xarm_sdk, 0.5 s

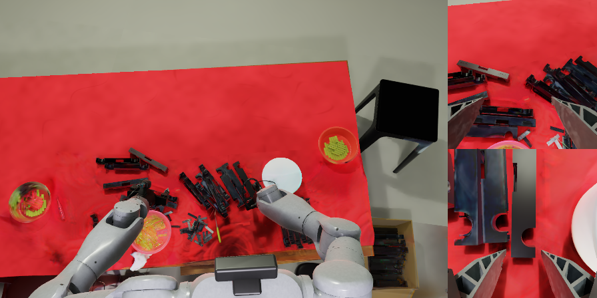R 352 -103 32, 22 11 -97, 41 -91 -1, 41. L 375 281 223, 58 -19 -79, -27 -96 4, 83. Camera 49 30 1524, 34 0 -94, -6 -100 -1
right.set_servo_cartesian([351.7, -102.7, 32.0, -179.7, -14.3, 24.1])
right.set_gripper_position(421)
left.set_servo_cartesian([374.7, 281.4, 222.8, 177.3, -37.6, -14.0])
left.set_gripper_position(850)

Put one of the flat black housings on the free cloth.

right.set_servo_cartesian([352.4, -100.7, 21.9, -179.9, -14.1, 24.1])
right.set_gripper_position(0)
